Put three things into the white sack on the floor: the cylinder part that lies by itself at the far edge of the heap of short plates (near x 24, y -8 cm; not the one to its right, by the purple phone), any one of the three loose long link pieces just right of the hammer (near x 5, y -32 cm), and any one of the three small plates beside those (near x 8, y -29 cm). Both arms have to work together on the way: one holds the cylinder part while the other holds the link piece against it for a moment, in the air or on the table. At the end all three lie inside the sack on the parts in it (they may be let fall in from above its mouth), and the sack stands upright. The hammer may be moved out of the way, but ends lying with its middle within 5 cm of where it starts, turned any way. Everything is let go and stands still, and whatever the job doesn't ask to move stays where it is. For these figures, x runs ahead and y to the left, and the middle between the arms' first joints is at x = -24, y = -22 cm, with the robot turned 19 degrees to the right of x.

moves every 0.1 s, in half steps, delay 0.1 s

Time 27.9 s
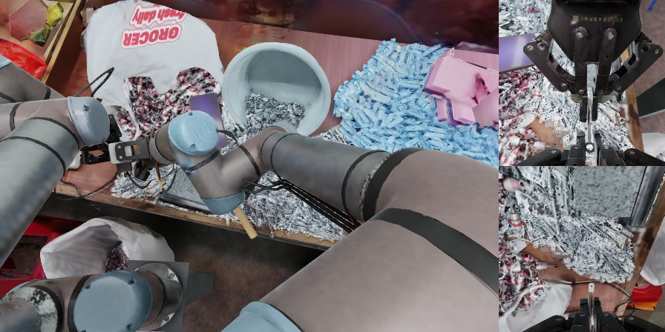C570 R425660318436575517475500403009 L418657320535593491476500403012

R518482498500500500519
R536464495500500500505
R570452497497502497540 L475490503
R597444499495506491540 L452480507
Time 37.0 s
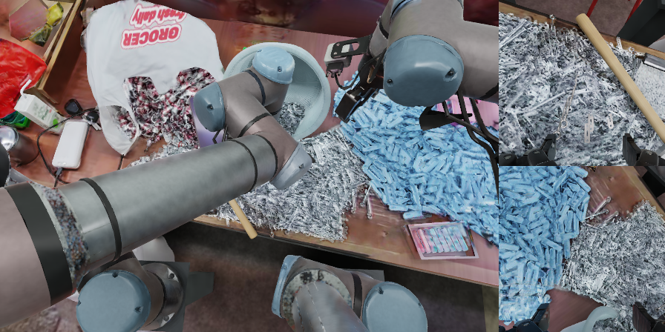C570 R557632333500600500424501435088 L497674319485597479401485499066

L491540490506502491460
L493538491505502493466
L493536491504500495467
L495532491503500497480
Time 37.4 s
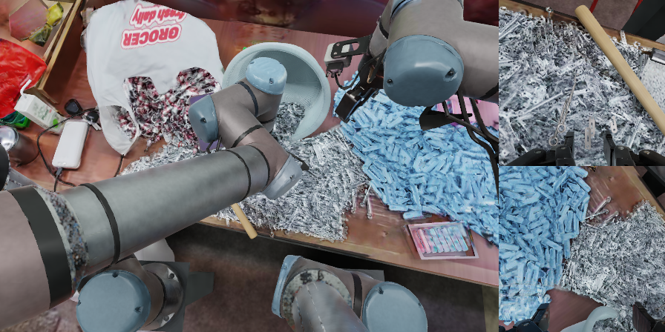C570 R557632333500600500424501435088 L497678318488598481401488500027

L494530493503500499493
L496524494
L495520496
L496514499
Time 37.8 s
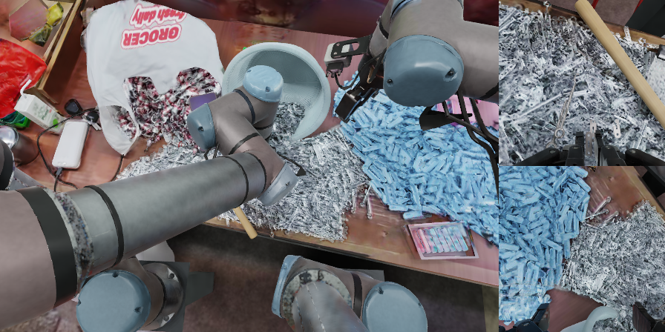C570 R557632333500600500424501435088 L496682317489598483401489500013

L496508499
L498506499
L498504499
L498504499
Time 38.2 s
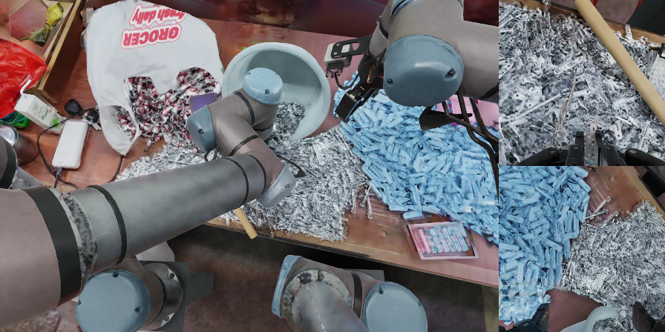C570 R557632333500600500424501435088 L496683317489598483401489500013

hold
L496502499500500500486
L496502499500500500486
L496502499500500500487
hold
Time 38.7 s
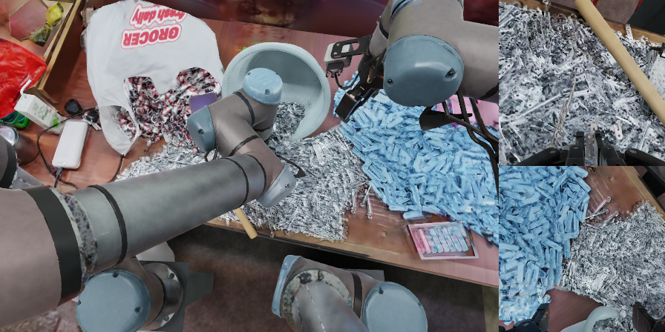C570 R557632333500600500424501435088 L496683317489598483401489500010

L496502499500500500494
L498502499500500500494
L498502499500500500494
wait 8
L501484503
L502468505
L505440510
L511416517
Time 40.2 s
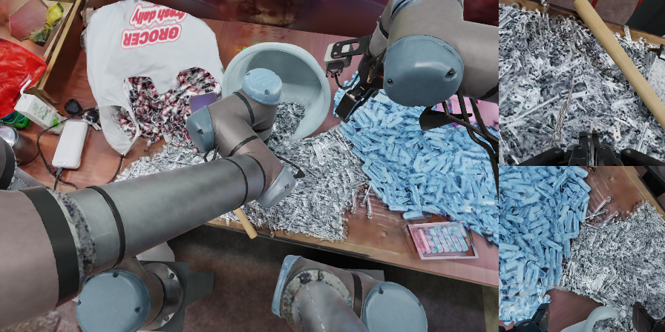C570 R557632333500600500424501435088 L496682317489598483401489500006

L509428516
L508446512
L505466509
L502482505
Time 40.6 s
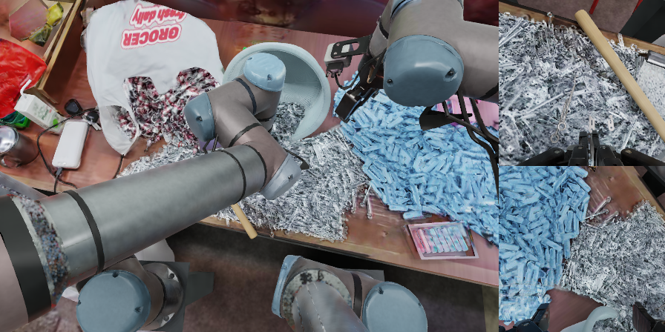C570 R557632333500600500424501435088 L497674318489598483401489500006

L503490503
L501494503
L501496503
L501496503
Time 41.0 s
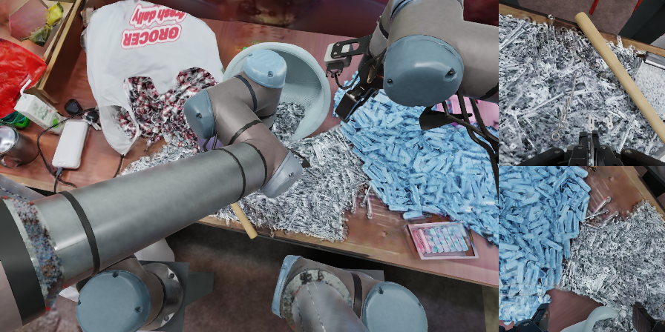C570 R557632333500600500424501435088 L497673319489598483401489500006

L501496503
L501496503
L501498503
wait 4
L483478500500498500494
L465454497500494500494
L423428494502486501494
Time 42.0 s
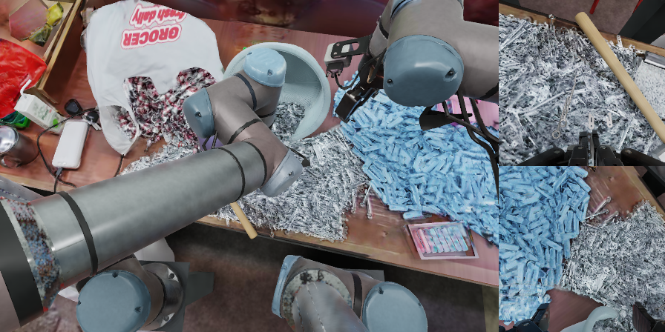C570 R557632333500600500424501435088 L497671319489598483401489499006

L390410489504478500494
L352418483506466500494
L323432476508458501494
L305450471509452499494
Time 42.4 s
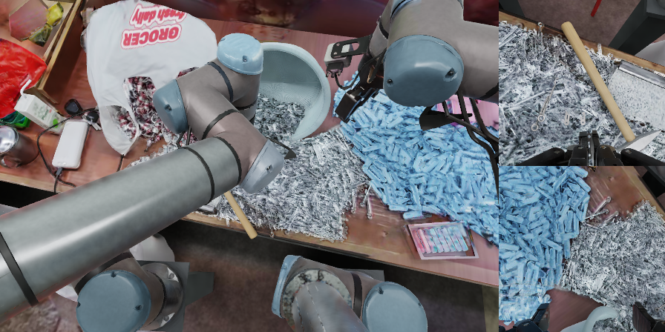C570 R557632333500600500424501435088 L485662318491598484401489491006

L294462467511448500494
L290470465511446500494
L287476462511446500494
L287482457511446500494
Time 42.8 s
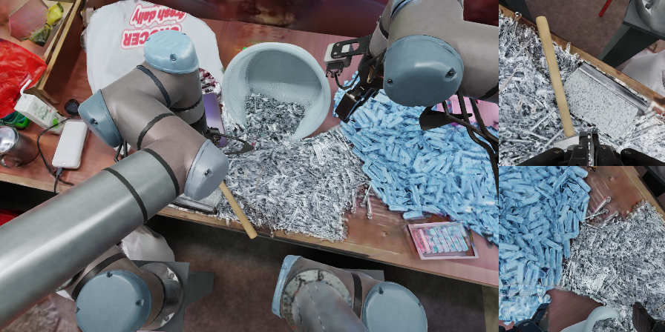C570 R557632333500600500424501435088 L461656315494599486405491470006

L289486452511444500494
L291492442511444500494
L294498434511444500494
L296506422511448500494
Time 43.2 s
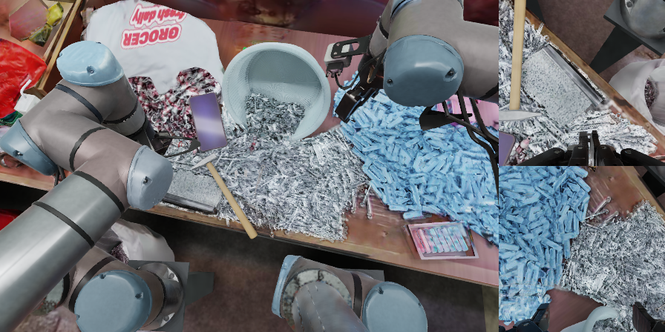C570 R557632333500600500424501435088 L436654310497599490414493449006

L300512413509454499494
L307520401509458499494
L312526392506462500494
L320534383506464500494
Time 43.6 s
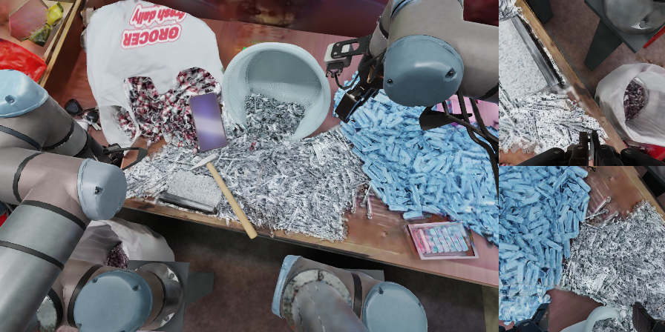C570 R557632333500600500424501435088 L411655301499600494426496432006

L325540376506464500494
L334552371506464500494
L340564366507464498494
L352586369507466498494
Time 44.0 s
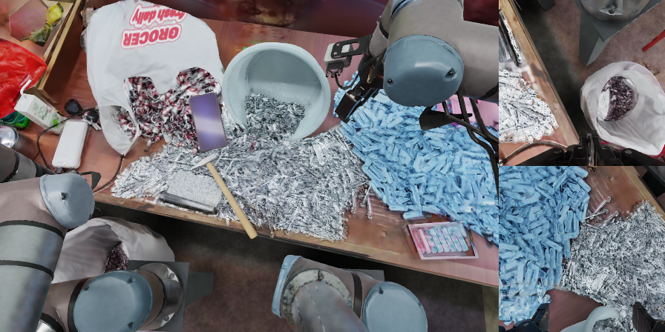C570 R557632333500600500424501435088 L390659287500600497438498422006

L362604369506468500494
L383630377504476500494
L400650383503484499494
L423670395502490501494
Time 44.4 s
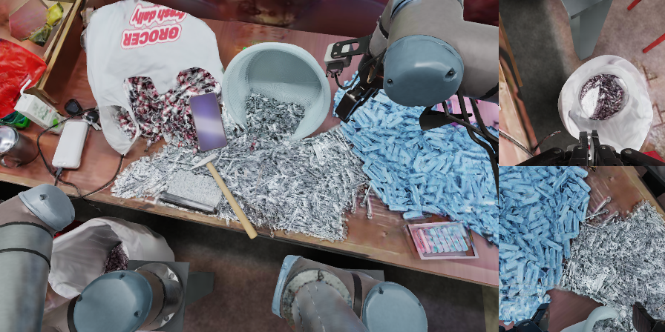C570 R557632333500600500424501435088 L373671273500600500448500414006

L441684404
L459678417
L473666427
L484620447
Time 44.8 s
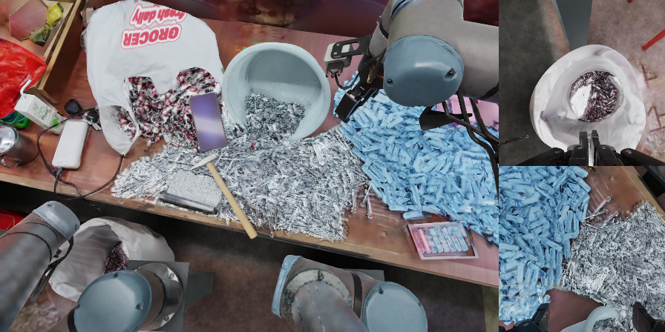C570 R557632333500600500424501435088 L364691262500600501451501413006

L495580464
L500544478
L503522488
L502512494
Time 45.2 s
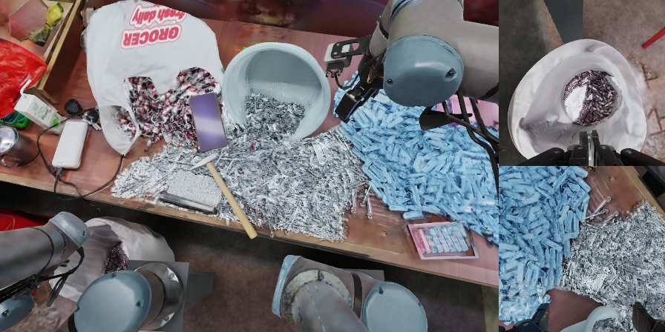C570 R557632333500600500424501435088 L362703257500600501451501413006

L501506496
L501504496
L503502497
L503502497
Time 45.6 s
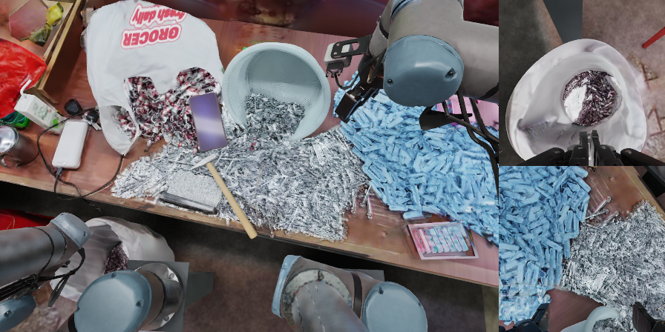C570 R557632333500600500424501435088 L362704256500600501451501413006

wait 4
L503502499499500497540
L501502498499500497540
L500502500499500497540
L500500500500500500540
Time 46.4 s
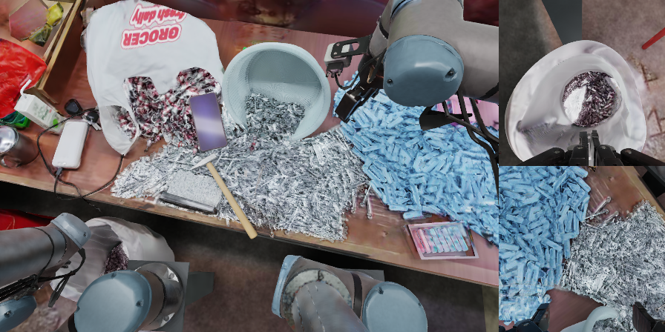C570 R557632333500600500424501435088 L363704256500600500451500413013

L499500502500500500540
L499498502500500500540
L499474508500500500540
L500448517500500500540
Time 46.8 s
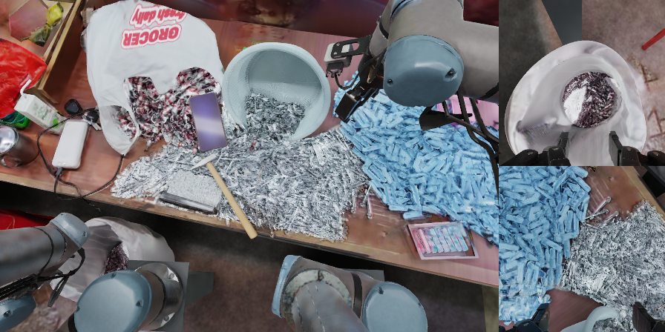C570 R557632333500600500424501435088 L363704256501600500451501413052

L499406530500500500530
L497372540502500501516
L498344549
L499326553
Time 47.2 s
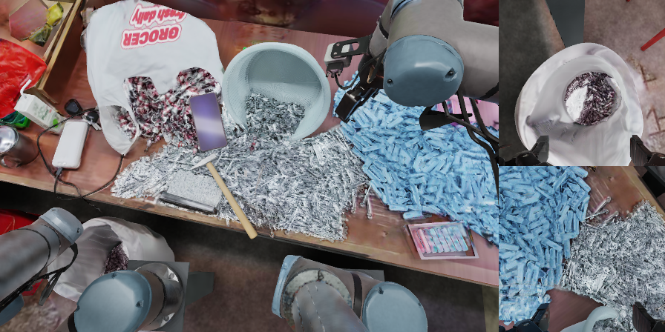C570 R557632333500600500424501435088 L362695259501600500451500413087

L502316556
L502310556
L503322553
L503336546
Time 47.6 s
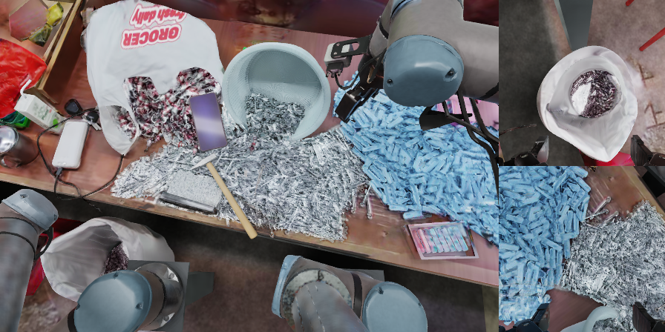C570 R557632333500600500424501435088 L362677265501600501451501413087

L502380533
L502420522
L501454513
L502476507
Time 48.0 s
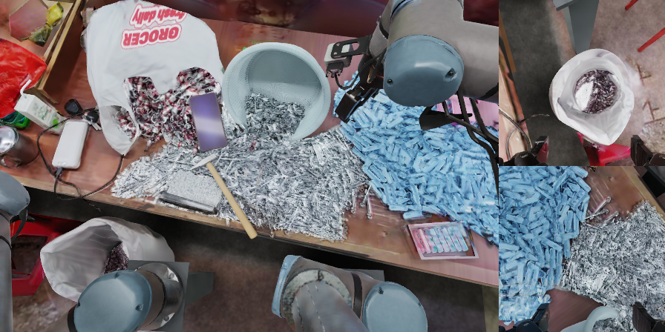C570 R557632333500600500424501435088 L362659270500600501451501413087

L500488504
L501494503
L501496503
L501496503
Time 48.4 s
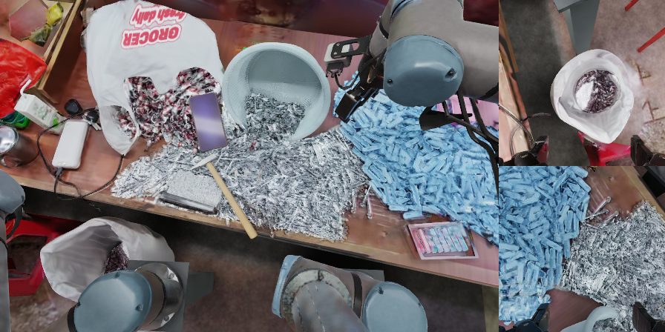C570 R557632333500600500424501435088 L362657270500600501451501413087

L501498503
L499498502
hold
hold
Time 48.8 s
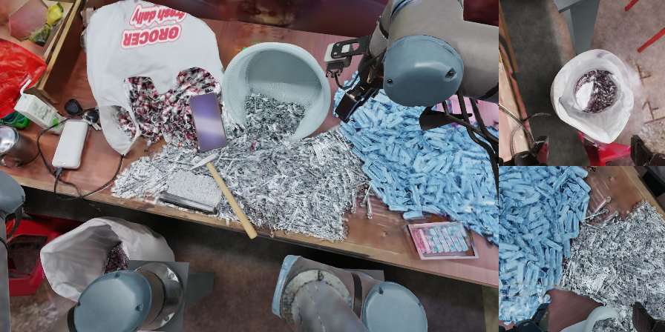C570 R557632333500600500424501435088 L362657270500600501451501413087

hold
hold
hold
hold
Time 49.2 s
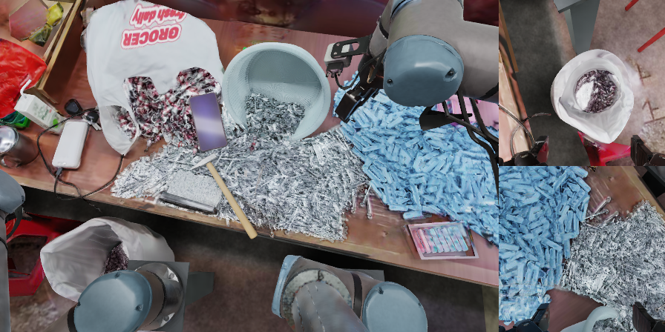C570 R557632333500600500424501435088 L362657270500600501451501413087

hold
hold
hold
hold
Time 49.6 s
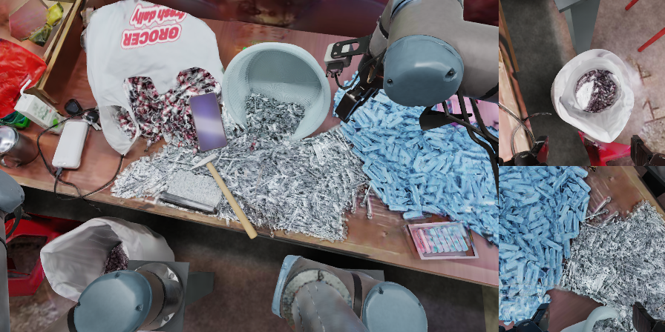C570 R557632333500600500424501435088 L362656270500600501451501413087

done
